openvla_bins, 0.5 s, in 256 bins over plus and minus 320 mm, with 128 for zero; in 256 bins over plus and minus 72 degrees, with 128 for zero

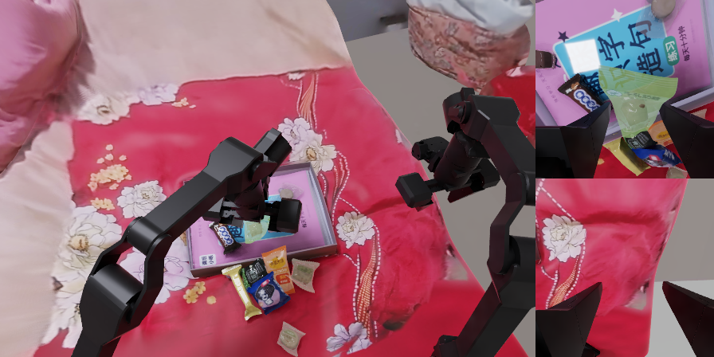R 336 48 818, 0 60 80, 96 -23 17, 69. L -25 97 835, 8 51 85, 98 12 -17, 55. Camera 803, 0 -58 -82

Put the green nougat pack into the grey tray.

128 128 128 128 128 128 209 128 138 142 125 125 129 154
